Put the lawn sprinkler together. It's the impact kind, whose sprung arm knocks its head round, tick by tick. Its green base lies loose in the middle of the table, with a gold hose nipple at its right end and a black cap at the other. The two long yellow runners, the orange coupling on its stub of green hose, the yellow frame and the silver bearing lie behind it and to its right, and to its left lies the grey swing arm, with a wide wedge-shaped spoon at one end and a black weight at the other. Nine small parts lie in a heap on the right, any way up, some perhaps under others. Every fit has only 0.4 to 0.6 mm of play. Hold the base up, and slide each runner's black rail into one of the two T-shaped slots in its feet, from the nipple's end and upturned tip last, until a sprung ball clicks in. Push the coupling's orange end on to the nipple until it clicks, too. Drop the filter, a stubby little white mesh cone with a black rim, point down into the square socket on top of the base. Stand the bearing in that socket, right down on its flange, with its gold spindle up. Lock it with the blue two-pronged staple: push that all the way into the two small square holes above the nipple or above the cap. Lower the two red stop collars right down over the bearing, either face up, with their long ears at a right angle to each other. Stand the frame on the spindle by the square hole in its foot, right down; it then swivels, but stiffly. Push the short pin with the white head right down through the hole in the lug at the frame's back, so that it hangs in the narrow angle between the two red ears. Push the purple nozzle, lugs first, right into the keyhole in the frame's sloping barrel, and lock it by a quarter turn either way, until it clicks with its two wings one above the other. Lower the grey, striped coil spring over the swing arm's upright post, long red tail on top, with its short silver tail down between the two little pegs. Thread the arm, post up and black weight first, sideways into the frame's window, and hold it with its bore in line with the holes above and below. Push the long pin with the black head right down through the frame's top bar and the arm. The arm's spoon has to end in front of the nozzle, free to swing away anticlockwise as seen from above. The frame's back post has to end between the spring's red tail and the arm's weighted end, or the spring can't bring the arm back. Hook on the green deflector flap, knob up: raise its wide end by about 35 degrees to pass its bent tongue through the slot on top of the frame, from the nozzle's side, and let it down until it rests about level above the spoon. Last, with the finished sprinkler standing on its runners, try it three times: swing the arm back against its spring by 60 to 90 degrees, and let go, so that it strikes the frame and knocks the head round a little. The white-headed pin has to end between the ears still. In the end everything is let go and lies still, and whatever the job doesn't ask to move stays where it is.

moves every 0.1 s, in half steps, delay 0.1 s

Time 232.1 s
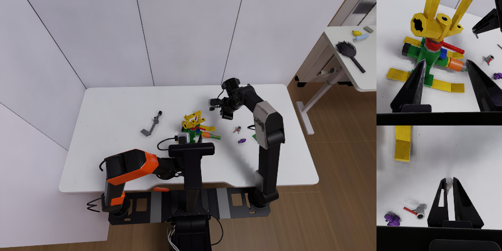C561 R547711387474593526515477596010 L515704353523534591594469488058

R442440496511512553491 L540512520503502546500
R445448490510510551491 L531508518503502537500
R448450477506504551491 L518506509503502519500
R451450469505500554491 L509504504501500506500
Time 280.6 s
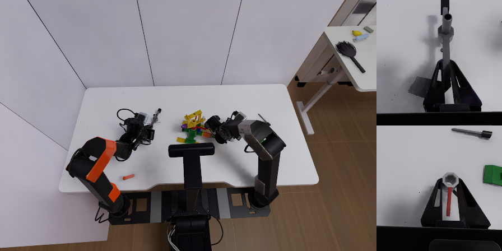C561 R575718374563550559568500427020 L460719373529561573594496466010

L501496502
hold
hold
hold
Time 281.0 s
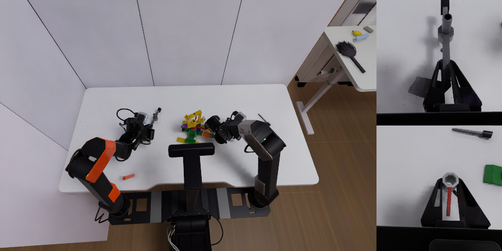C561 R574718374563550560569500427020 L460718374529561574594496466010

hold
L506472499500502500490
L513444498500506500490
L517402489502510499490
L515382481502510499490
L513374469504512498490
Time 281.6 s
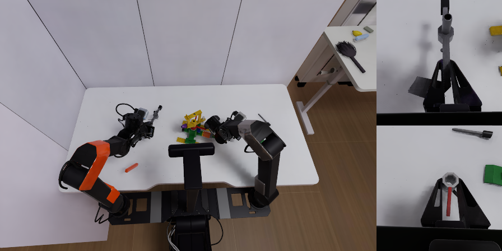C561 R574718374563550560569500427020 L462707372531563572593497463010

L509376460504512498490
L532390461500522500490
L558398468500534500490
R487478505495494503490 L576406468500542500490
